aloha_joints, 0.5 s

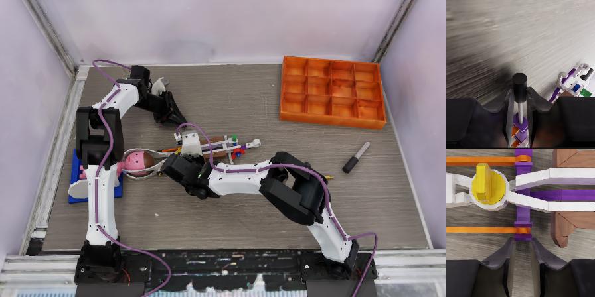R joints 63 123 79 -10 37 39, 295 97 24, 75 16 -65, 21 -98 0, 18. L joints -5 142 111 -43 42 -23, 479 140 20, 15 -69 -71, 14 -70 70, 14. Camera -162 -9 962, 49 1 -87, -1 -100 -2
[-0.089, 2.475, 1.937, -0.750, 0.736, -0.396, 0.15, 1.102, 2.139, 1.378, -0.177, 0.647, 0.673, 0.20]

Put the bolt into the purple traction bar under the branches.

[-0.098, 2.415, 1.813, -0.691, 0.752, -0.398, 0.00, 1.103, 2.139, 1.378, -0.178, 0.648, 0.674, 0.00]
